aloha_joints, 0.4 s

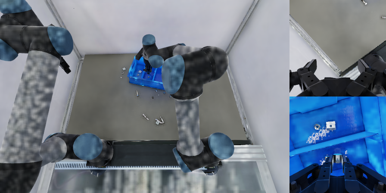R joints -163 -57 96 -129 -90 -43, 565 14 46, 0 0 -100, 87 -50 0, 18. L joints -185 -115 101 -76 -91 35, 314 409 415, 1 -2 -100, -64 -77 1, 85. Camera -150 12 967, 48 3 -88, 0 -100 -4
[-3.227, -2.003, 1.759, -1.332, -1.586, 0.612, 1.00, -2.836, -1.003, 1.680, -2.244, -1.571, -0.748, 0.21]

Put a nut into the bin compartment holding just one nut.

[-3.227, -2.003, 1.759, -1.332, -1.586, 0.612, 1.00, -2.840, -0.984, 1.673, -2.255, -1.571, -0.751, 0.04]
